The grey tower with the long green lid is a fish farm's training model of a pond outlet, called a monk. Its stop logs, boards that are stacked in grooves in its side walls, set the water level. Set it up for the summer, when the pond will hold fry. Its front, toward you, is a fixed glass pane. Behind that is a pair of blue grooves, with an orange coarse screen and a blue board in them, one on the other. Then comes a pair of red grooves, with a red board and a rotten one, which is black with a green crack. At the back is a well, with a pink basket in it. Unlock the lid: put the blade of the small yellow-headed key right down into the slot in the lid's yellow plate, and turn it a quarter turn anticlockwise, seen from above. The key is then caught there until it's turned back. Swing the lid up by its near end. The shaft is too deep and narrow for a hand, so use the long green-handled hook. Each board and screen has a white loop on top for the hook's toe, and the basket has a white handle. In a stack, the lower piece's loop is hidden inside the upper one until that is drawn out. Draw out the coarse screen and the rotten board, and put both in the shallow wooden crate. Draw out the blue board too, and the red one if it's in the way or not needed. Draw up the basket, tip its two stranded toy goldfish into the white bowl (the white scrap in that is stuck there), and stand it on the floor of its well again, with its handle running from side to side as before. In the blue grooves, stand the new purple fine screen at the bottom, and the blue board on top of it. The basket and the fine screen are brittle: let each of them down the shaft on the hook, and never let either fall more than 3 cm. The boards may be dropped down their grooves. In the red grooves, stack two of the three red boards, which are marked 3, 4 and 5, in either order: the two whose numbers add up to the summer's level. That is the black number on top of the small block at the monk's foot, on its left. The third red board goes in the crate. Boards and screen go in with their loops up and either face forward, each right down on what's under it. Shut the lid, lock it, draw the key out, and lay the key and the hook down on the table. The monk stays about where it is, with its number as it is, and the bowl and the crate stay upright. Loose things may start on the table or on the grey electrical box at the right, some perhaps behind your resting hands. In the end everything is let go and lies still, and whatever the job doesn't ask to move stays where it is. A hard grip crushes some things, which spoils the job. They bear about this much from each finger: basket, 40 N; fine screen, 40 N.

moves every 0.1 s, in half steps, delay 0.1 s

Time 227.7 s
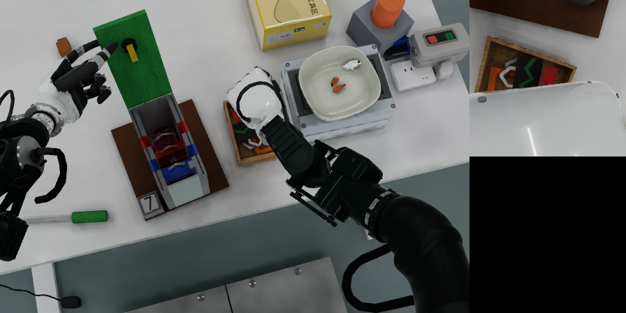C573 R505764355480597510447481583013e557689282 L446707360564484575457574552064e411677248

R498512498
R500512498
R498510500
R498510500
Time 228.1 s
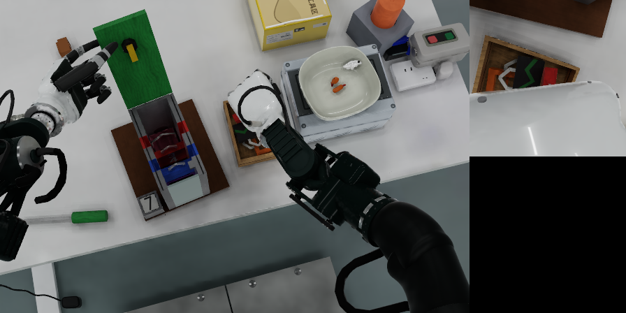C573 R505766355479597511447480583013e555691281 L446707360564484575457574552064e411677248

R498508500
R498506500500500500530
R498502500500500500530
R498500500502500500520
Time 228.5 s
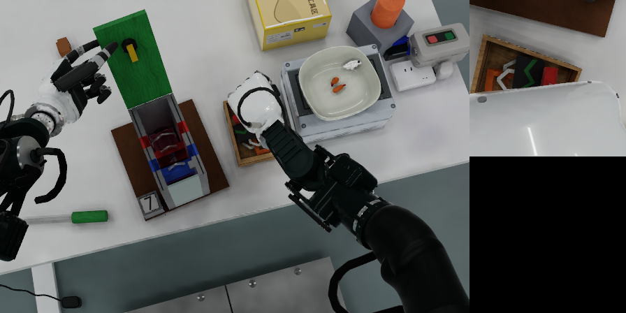C573 R505767355480597511447480582024e553692280 L446707360564484575457574552064e411677248

R498498500502500500505
hold
hold
hold
